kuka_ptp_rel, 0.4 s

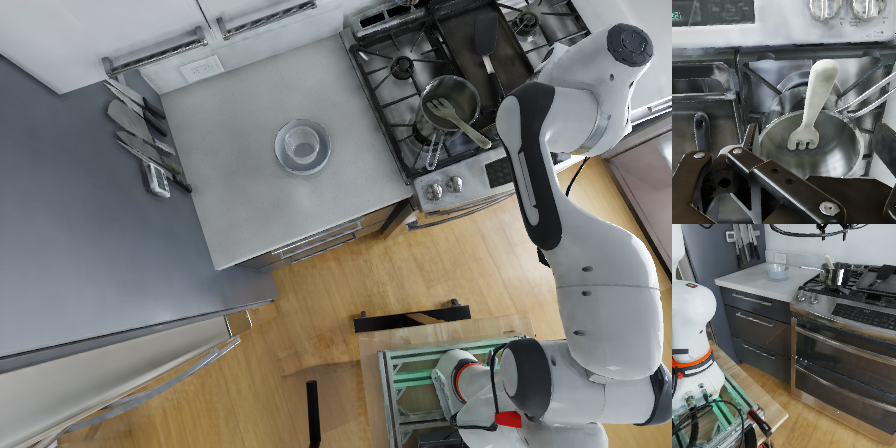R joints 27 11 -38 -86 12 106 -24, 658 -62 279, 21 1 -98, -21 98 -4, 88. Camera 314 361 1017, 18 -1 -98, -11 -99 -1

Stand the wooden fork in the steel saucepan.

PTP_REL {A1 0.04, A2 -7.94, A3 1.39, A4 -7.19, A5 -4.20, A6 3.66, A7 1.72}
GRIP(88.2)
